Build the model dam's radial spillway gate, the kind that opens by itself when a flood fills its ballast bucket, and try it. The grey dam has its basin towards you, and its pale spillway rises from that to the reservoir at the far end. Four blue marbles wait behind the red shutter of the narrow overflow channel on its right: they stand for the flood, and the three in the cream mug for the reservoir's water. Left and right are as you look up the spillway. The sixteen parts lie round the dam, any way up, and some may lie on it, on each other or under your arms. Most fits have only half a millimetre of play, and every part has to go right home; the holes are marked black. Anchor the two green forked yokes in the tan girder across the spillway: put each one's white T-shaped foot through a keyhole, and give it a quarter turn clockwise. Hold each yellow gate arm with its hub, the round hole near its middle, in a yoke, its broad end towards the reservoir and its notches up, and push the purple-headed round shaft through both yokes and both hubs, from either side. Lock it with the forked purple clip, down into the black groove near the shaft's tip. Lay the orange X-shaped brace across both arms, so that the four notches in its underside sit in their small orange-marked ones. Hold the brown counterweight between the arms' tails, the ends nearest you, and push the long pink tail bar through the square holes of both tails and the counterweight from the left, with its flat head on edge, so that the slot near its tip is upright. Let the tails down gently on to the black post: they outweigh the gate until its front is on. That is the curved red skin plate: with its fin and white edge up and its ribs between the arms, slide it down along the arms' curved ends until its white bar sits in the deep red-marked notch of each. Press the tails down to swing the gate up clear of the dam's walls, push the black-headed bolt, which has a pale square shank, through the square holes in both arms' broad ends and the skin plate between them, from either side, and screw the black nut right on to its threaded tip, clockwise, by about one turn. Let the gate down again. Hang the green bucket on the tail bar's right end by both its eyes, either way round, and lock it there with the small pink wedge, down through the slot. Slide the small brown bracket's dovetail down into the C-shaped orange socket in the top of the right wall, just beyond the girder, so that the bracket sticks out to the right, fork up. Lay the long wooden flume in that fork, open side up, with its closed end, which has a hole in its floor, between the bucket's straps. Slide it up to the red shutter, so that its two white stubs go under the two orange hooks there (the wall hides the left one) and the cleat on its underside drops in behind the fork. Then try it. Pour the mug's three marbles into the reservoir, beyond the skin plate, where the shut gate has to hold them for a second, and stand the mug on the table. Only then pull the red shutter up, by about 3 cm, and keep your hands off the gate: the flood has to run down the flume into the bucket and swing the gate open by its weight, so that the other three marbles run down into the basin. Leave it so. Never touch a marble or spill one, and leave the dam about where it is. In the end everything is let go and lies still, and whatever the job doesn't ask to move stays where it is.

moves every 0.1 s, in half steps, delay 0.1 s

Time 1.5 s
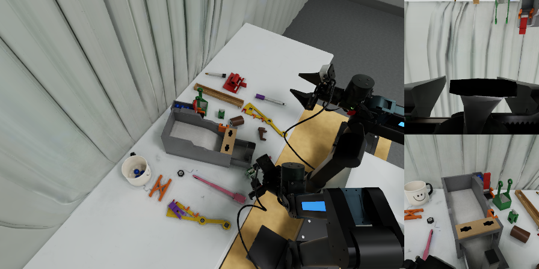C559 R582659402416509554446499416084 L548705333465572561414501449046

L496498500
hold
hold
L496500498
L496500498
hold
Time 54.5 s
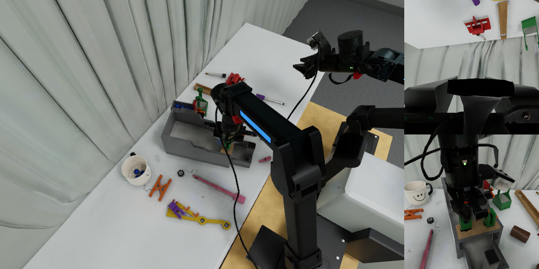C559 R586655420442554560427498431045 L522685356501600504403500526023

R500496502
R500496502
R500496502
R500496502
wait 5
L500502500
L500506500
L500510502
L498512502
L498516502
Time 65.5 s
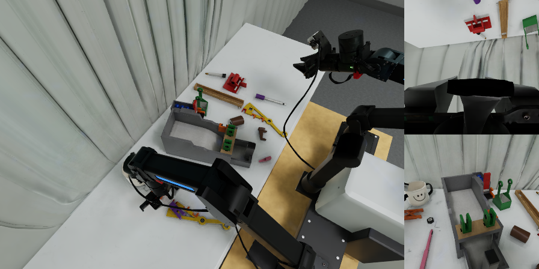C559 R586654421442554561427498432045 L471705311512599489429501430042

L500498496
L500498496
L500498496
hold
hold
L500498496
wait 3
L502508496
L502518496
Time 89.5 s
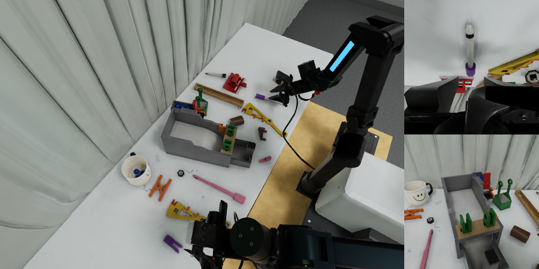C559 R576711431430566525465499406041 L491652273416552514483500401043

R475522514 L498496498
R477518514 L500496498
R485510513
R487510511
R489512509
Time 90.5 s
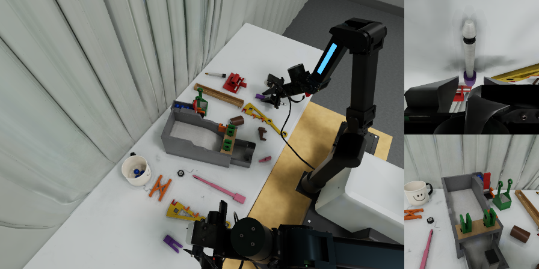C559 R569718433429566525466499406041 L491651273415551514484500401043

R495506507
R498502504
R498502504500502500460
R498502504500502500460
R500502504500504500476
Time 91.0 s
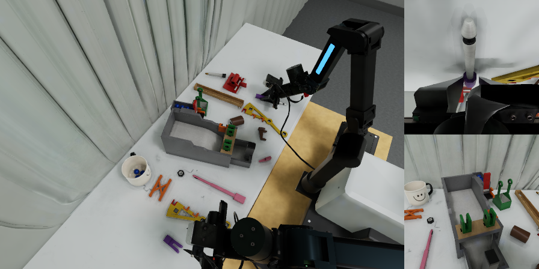C559 R568718434429566525466499406022 L491651273415551514484500401043

R500502504500502500482
R500502504500502500482
R500502502500502500482
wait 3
R498502504
hold
hold
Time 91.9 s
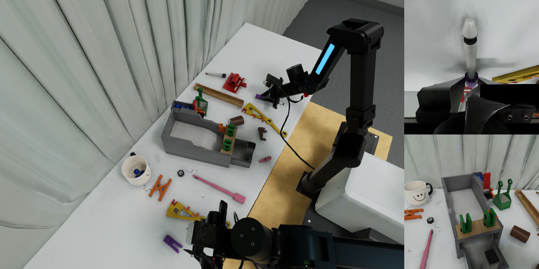C559 R568718434429566525466499406019 L491651273415551514484500401043

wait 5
R502494500 L491496513496508502500
R502484500 L484490526492516505500
R496462498502498500490 L471476559485536513500
R490442497504494502490 L460466586478554522500
R465426485510480503490 L458460608474564528500
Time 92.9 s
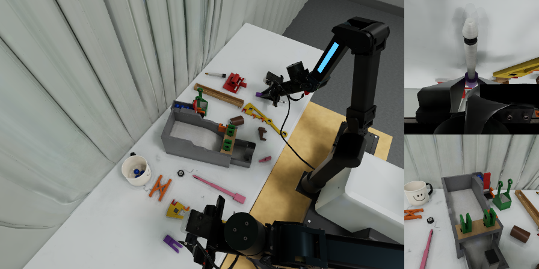C559 R567714435429566526465500406019 L487649279416549522471493405043

R445416475516466505490 L459458620473568535500
R424402457525450510490 L467460625471568539500
R413396446531442513490 L473464625472568543500
R413392432534438517490 L483468626474566545500
R423388425536440519490 L492472627476564548500
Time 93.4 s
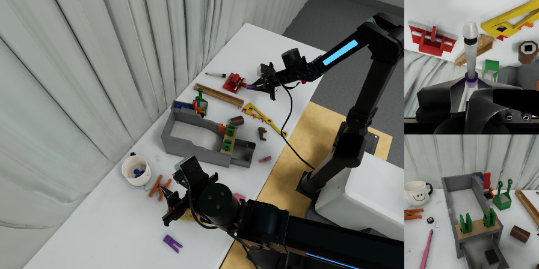C559 R551692427419557513496516401019 L478642307425537556433462436043

R432386418536442519490 L502476626478564550500
R440384413536444521490 L509480626481562552500
R456392412532448521490 L519486623485560556500
R466398413530452521490 L527492622487560557500
R480426436522464516490 L537498617489558559500
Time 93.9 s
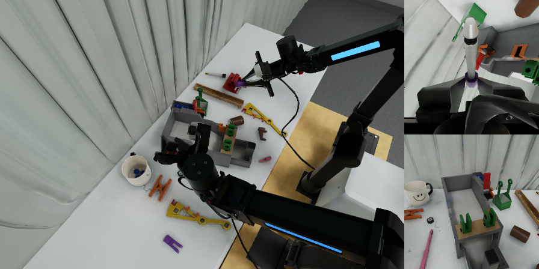C559 R536667408410543489532545416019 L478638336449522583435427479043

R488446455515476511490 L547502614494556561500
R496474478509488505490 L556508609498554562500
R499484488504492504490 L562514605500554562500
R502490496 L569520598504552564500
R500488496 L577526593506550566500
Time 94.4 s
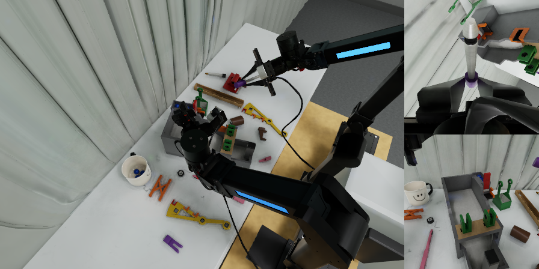C559 R534659401410540481540554426019 L489639363482508598473404503043

R500488496 L584532585510550565500
R500488498 L589536578514548565500
R500490498 L597546567518546563500
R500490496 L602550561520546562500
R500490496 L601552549524544560500
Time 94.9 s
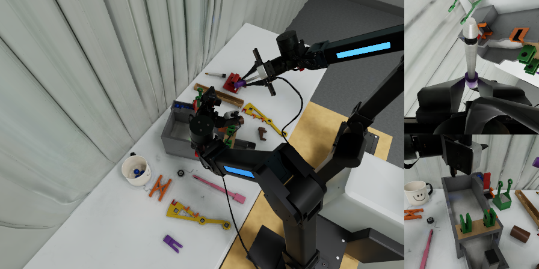C559 R534659401410540480540554426019 L509647383520498598525403493043

R500490498 L596554539525540556500
R500490498 L572546524520528540500
R500490498 L551536513513520527500
R500490496 L527520506507510513500
R500490496 L512518501
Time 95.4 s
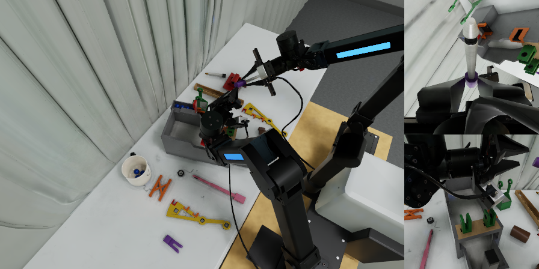C559 R534659401410540480540554426019 L526654390544493589551420469043

R500490498 L506516499
R500490498 L506518499
R500492498 L506518499494502497500
R502492498 L506518499494502497500
R502492498 L504518500496502496500
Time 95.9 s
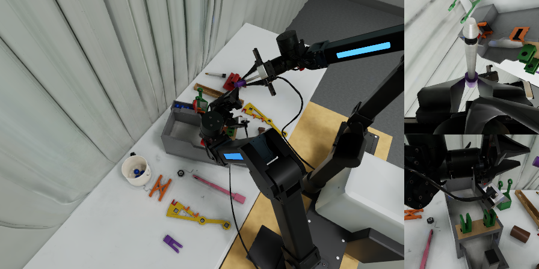C559 R534659401410539480540554426019 L526654390545493589552422467043

R500492498 L506516499
R500492498 L506516499
R502492498 L506518499494502497500
R502492498 L504520500494502497500
R500492498 L504520500494502497500
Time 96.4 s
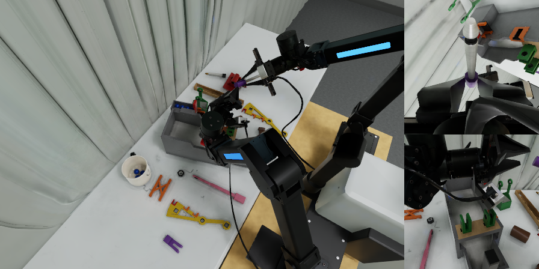C559 R534659401410539480540554426019 L526654390545492589553422467043

R500492498 L506518499496502496500
R502492498 L506518499496502496500
R500492498 L504516500496502496500
R500494498 L504518500494502497500
R500494498 L506518499494502497500
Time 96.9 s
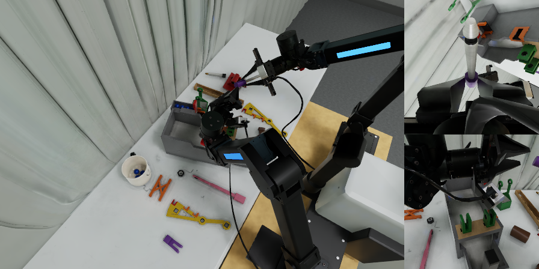C559 R534659401410539480540554426019 L526654390545492589553422467043

R500492498 L506518499494502497500
R500492498 L506516499496502496500
R500492498 L506516499496502496500
R500492498 L506516499496502496500
R500492498 L506516499496502496500
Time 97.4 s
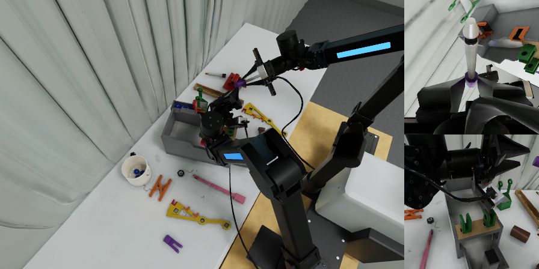C559 R534659401410539480540554426019 L526654390545493589553422467043

R502494498 L506516499496502496500
L506516499496502496500
L504518500494502497500
L504518500494502497500
L506518499496502496500
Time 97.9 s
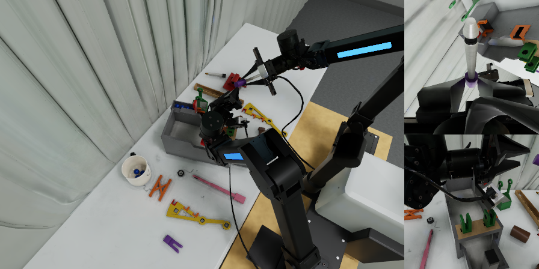C559 R534658400410539479540554426019 L526654390545493589553422467043

L506516499496502496500
L506516499496502496500
L506518499493502495500
L504518500493502495500
L509516507494502497500
L515514515494500497500
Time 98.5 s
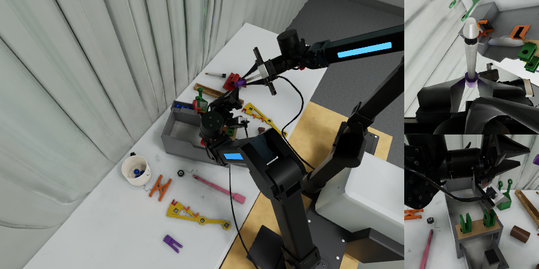C559 R534658400410539479540554426019 L526654391545493589553422467043

L520512526
L521510530496498498500
L516512527
L512518517494498499500
L509520515494498499500
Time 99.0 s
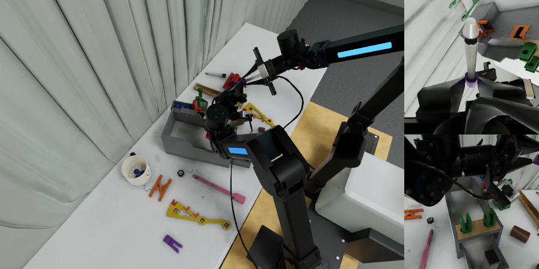C559 R534658400410539479540554426019 L530653396544493589553422467043

L507518515
L509516515
L509520515494500499500
L507520511494500499500
L507520509494500497500
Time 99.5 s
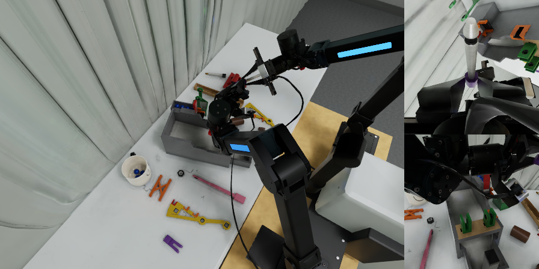C559 R534658400410539479540554426019 L532652399544494590554422468043

L507520511496500496500
L507520509
L504520504494500497500
L502518502494500497460
L502518502496500496460
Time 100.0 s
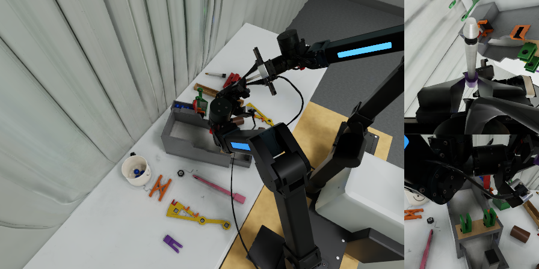C559 R534657400410538479541554427019 L532653400543494590554422469036

L506514499498502498472
R498506504 L510510499498504500481
R498506504 L510510499498504500481
R498506504 L510512499498504500481
R500504504 L510510499
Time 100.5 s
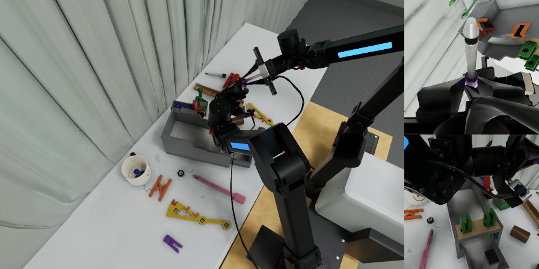C559 R534657400410538478541555427019 L531654401541495591554421471020

R500504504 L510510499
R498504504 L510510499
R498504504 L510510499
R500504504 L510510499
R500504504 L510508499
R498502504 L510506499
R498502504 L508506499
R498502504 L508506497
L508504497
L508504499
L508504499
L508504497
L508502497
L508502499
L508502497
L508502497
L508502497
L508502497
L508502497
L508502497
L508502497
L508502499
L508502499
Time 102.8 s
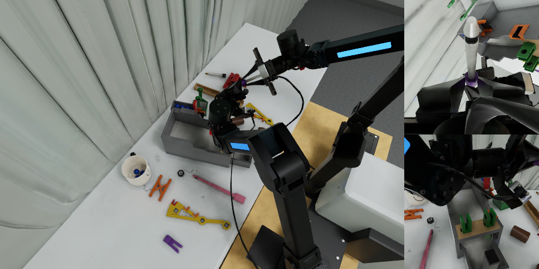C559 R534658400410539478541554427020 L531655401541495591554421471020

L506500499
R500498502500502500514 L491506491493500495490
R500498502500502500510 L476514482487498489490
R500498502500502502506 L440530455469488471490
R500496502 L405540432456478456490
R501494512 L383556406447470443490
R503492508 L384566396442464435490
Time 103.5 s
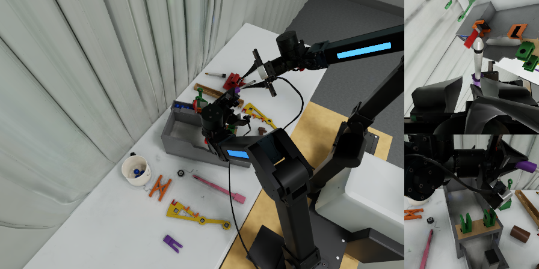C559 R534658401410540480540553425029 L523659391537505593542410489020

R517490492498492502500 L402554392448460434490
R529486491498492502500 L413550385450458434490
R548482494494496499500 L431554378451458430490
R560484495490500497500 L442552371455456428490
R562490502481514492500 L462550369459454425490
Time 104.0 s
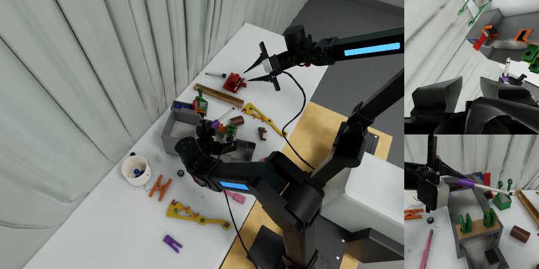C559 R538655405409539485536555424028 L506671366522526594497404527020

R561496506475528486500 L476546370461454423490
R564502514466544485506 L492546372465454423490
R566506520463554485506 L504546373467452423490
R568510520461558490506 L519554382471452422490
R570510520461560494500 L530558389475454424490
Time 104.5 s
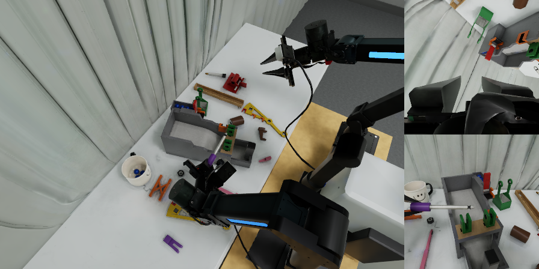C559 R552652411412546508513539409034 L504681336512542590438433540020

R574512519464560499500 L531554423480462436490
R576512517464562503500 L526548451482468451490
R578512515467562507506 L512530479487478471490
R579512513469562509506 L497514494491484487490
R577514509473558513505 L490506497493488495490
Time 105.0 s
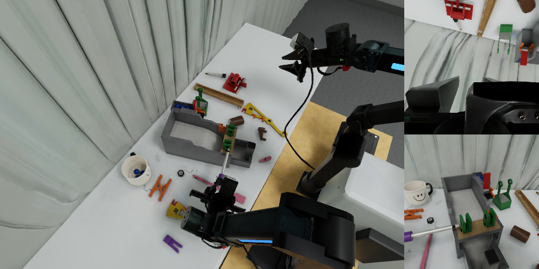C559 R572652419427552545456514411041 L513691321512547588408472527020

R573514507477552514500 L489506493494490497490
R550512501483536512500 L489506491492492497490
R532512497487522507500 L487506491492492499490
R513510493492508505500 L487506491492492499490
R503510490 L487506491494492499490
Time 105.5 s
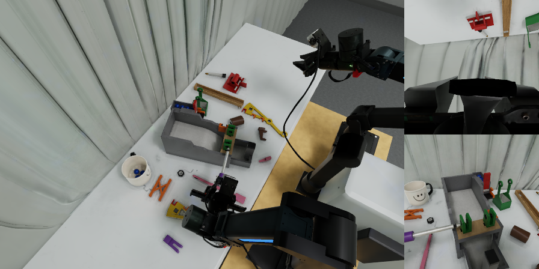C559 R586653422442553563426500432044 L513691322511547588407473527020

R495508488496494500500 L487506491494492499490
R493506489496492500500 L487506491494492499490
R493506489498492500500 L489506491494492497490
R493504489498492500500 L489506491494492497490
R493502489498492500500 L489506491494492497490
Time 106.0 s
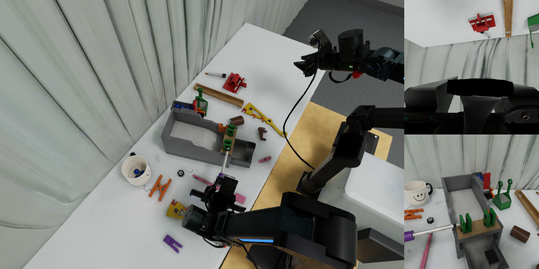C559 R587653422444553563425499434044 L513691322511547588408472526020

R493502489498492500500 L489506491494492497490
R493502489498492500500 L489506491494492497490
R493502491498492500500 L491506493494494499490
R493504491498492502500 L494502497
R493502489500492502500 L496500498
R493502489500492502500
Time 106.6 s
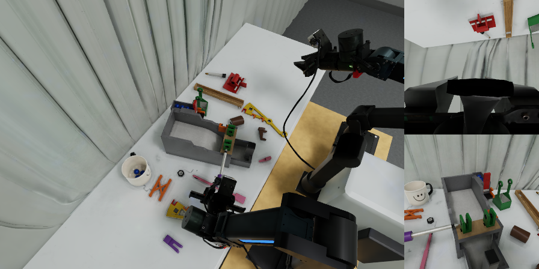C559 R587653422444554563425499434044 L512692321509549587407474525020

R493504489498492500500
R493504489498492500500
R493504489498492500500
R493504489498492500500
R493504489498492500500
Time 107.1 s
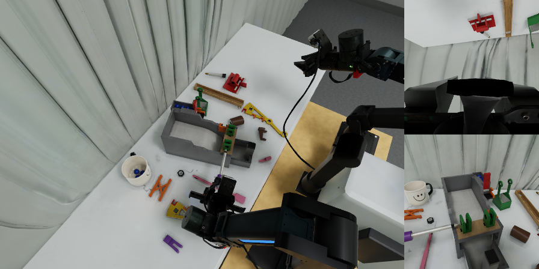C559 R587653422444554563425499434044 L512692321509549587407474524020

R493504491498492500500
R493504491498492500500
R493502491500494500500
R495502492500494500500
R495502492
R497502494
R497502494
R495502492
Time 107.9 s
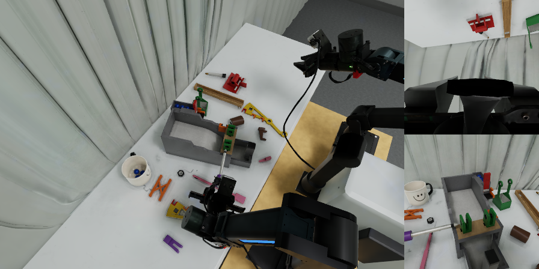C559 R587653422443554562425499433044 L512692321509549587406474524020

R495502492
R491510491501488494500
R487518489505484488500
R478536480514470473500
R472550476518460460500
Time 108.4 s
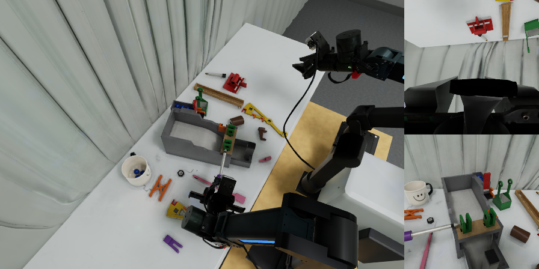C559 R585656421443556560429504430044 L512692321509549587406474524020

R469560471526450449500
R471564467529446447500
R473564464529442447500
R475562464529440447500
R478560460529438449500
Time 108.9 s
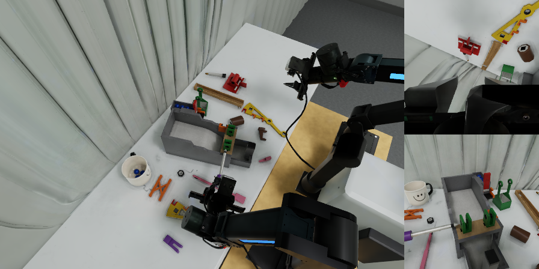C559 R579670414447568551469541414044 L512692321509549587406474524020

R482560457529438449500
R488558457529436449495
R490558457530436451495
R494556456528434453500
R496556456526434453500
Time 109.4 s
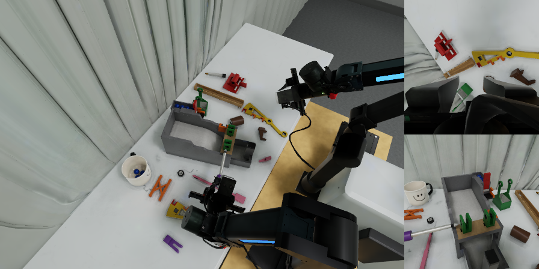C559 R576684405455577545531560426040 L512692321509549587406474524020

R500552456526432453500
R504552455526432453500
R508552455526432455500
R510550455526430455500
R514548459524430456495
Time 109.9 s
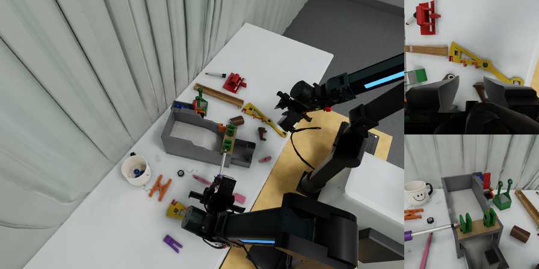C559 R576695396463583542580551469040 L512692321509549587406474524020

R516546460524430456495
R520546460524430454500
R525544462524430454500
R527540467522434458500
R528536471520438460500
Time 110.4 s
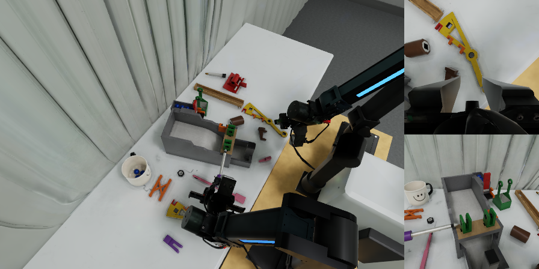C559 R580705388471586543595520525035 L512692321509549587406474524020

R522526478513454469500
R518520482508468477500
R515514489503482486500
R513512493499490490500
R513510493497494492500
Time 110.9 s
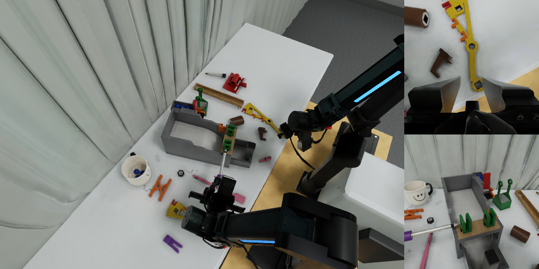C559 R582708385473585545587502550035 L512692321509549587406474524020

R513510493495494492500
R513508493495494492500
R513510493495494492500
R513510491495496494500
R513510491495496494500
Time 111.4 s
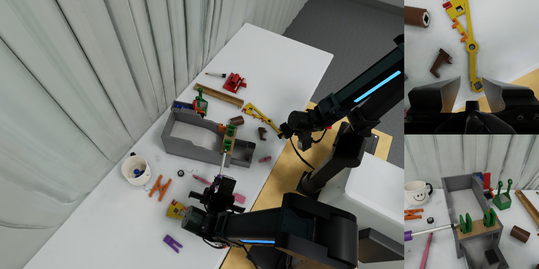C559 R582708386473585545586501550035 L512692321509549587406474524020

R513510491495496492500
R513510493495496492500
R513510493495496494500
R513510493495496494500
R513508493495496494500
R513508493495496494500
R513510493495496492500
R513510493495496492500
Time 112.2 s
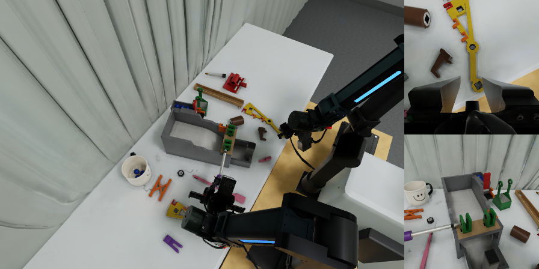C559 R582708385473585545586501551035 L512692321509549587406474524020

R513510493495496492500
R513510493495496492500
R513510493495496492500
R513510493495496492500
R513510493495496494500
R511508493495496494500
R509506493496496496500
R507506493
R510506495
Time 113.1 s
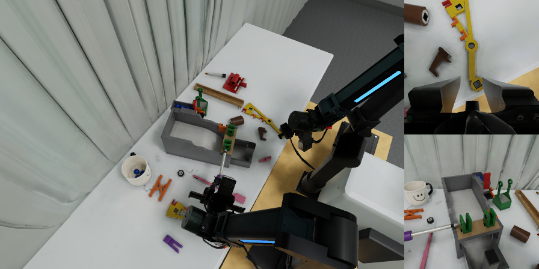C559 R582708385473586544586501551035 L512692321509549587406474524020

R510508495497498494500
R511510493495498494500
R513510491495496492500
R511510491495496494500
R511510491495496494500
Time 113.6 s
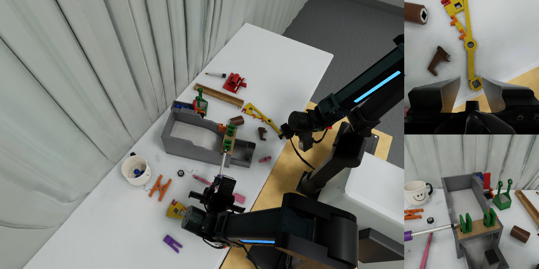C559 R583709385474586544586500551035 L512692321509549587406474524020

R509506491496496496500
R507506493496498496500
R506504495
R504502496498498498500
R506504495
R506504495
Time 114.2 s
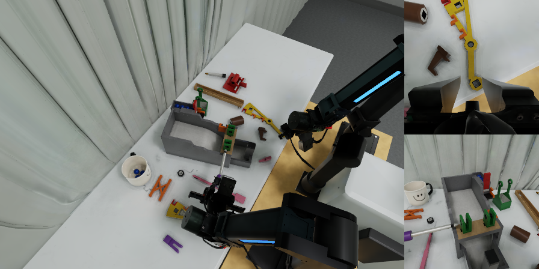C559 R583709385474586544586500551035 L512692321509549587406474524020

R506504495
R508506495
R508506495
R508506495
R508506495
R508506495
R506504495
R506504495
R506504495
R506504495
R506504495
R506504497
R504502498
hold
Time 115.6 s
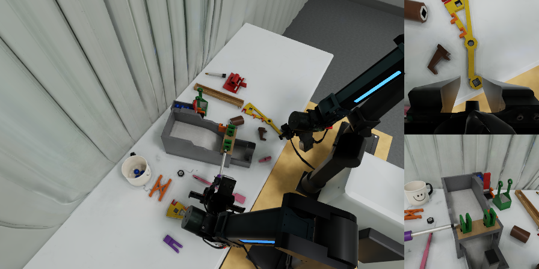C559 R583709385474587543586500552035 L512692321509549587406474524020

hold
hold
R498510502
R495518507
R491526513
R487528515
